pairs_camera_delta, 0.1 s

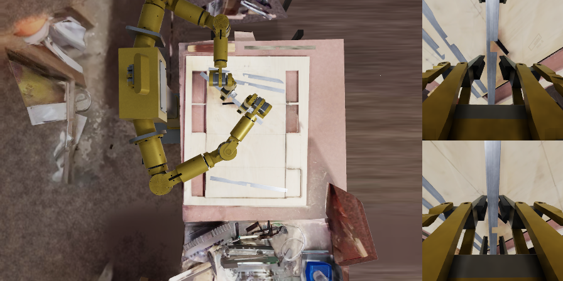R 181 -190 1945, -3 0 100, -64 77 -2, 23. L 94 -262 1937, 2 5 100, -64 77 -2, 32. Camera 2025, -2 -4 -100

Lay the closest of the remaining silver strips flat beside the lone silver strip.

R: position x=+0 y=+0 z=+0 rotation rx=+0.0 ry=+0.0 rz=+0.0 grip=-23 | L: position x=-3 y=-9 z=-17 rotation rx=+0.1 ry=+0.1 rz=+0.2 grip=+40
